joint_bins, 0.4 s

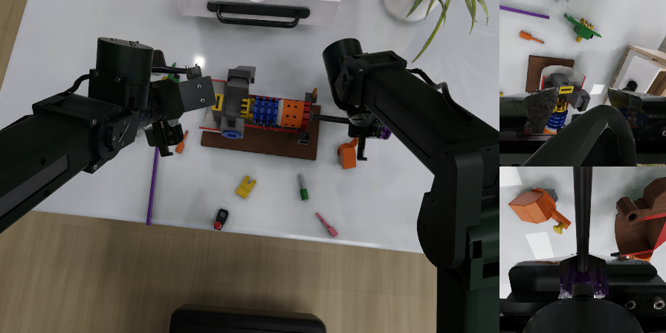R joints 14 148 110 -50 30 110, 481 -213 98, 11 -45 -89, 99 -6 16, 12. L joints -11 111 65 -8 0 66, 461 171 212, 55 -10 -83, 82 25 51, 69. Camera 207 12 773, 24 2 -97, 7 -100 0

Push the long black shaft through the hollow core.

132 132 135 123 128 133 0 128 128 128 128 128 128 211
